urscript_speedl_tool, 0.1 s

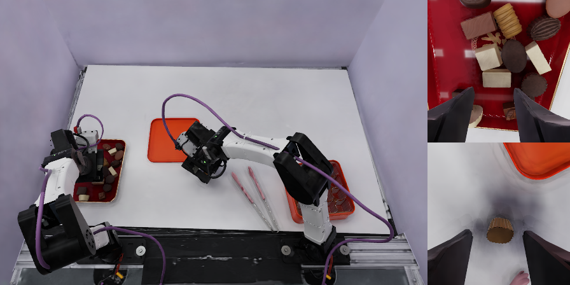R -24 925 441, -30 94 18, 49 0 87, 57. L -395 902 412, -6 90 43, 100 3 6, 45. Camera 951, 0 86 52, 100 0 0

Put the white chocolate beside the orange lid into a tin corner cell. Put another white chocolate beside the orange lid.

speedl(in_tool([0.014, 0.004, 0.002, -0.02, 0.02, -0.01]), a=5) # right
rq_move(87) # right
speedl(in_tool([-0.027, 0.001, 0.070, -0.08, -0.21, -0.05]), a=5) # left
rq_move(123) # left
